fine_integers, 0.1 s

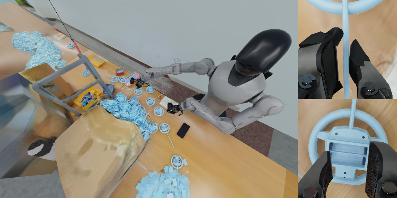R 408 -690 92, 38 -32 -87, -65 -76 0, 30. L 355 -241 92, 51 -49 -71, -69 -72 0, 5. Camera 810 -7 1143, -33 -39 -86, -76 65 0
40756,-68990,9179,26975,-9942,7241,3033,35456,-24088,9183,24716,-9958,10189,485

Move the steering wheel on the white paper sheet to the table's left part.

40810,-68822,8514,26294,-11146,7075,7191,35455,-24090,9209,24720,-9954,10189,0
